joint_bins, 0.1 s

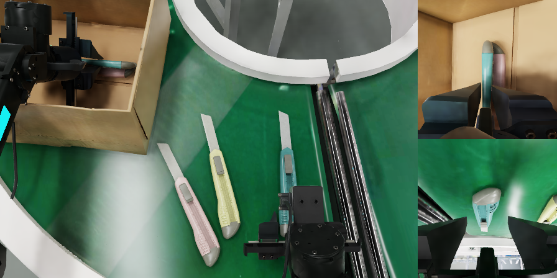R joints 21 101 44 12 9 8, 404 -135 37, 69 10 -72, -14 99 0, 52. L joints 4 157 146 -46 16 -89, 647 252 49, 56 -23 -80, -82 -4 -56, 12. Camera 266 -15 698, 37 5 -93, 13 -99 0

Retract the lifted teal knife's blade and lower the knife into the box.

128 128 128 128 128 128 159 128 128 128 128 128 128 15
